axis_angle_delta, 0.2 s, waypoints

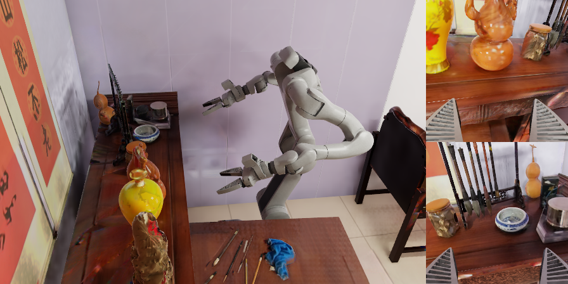R 376 -258 452, 90 -1 -44, -8 -99 -14, 119. L 349 294 383, 85 -24 -47, -23 -97 8, 104. Camera 517 1572 1486, -8 -82 -56, -99 10 0

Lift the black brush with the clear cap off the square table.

right position: 2.3 2.1 2.7; rotation: 0.65 0.75 -0.11 9.9; gripper: 10.8
left position: -0.1 1.7 -2.4; rotation: 0.57 0.20 -0.80 13.8; gripper: 9.4
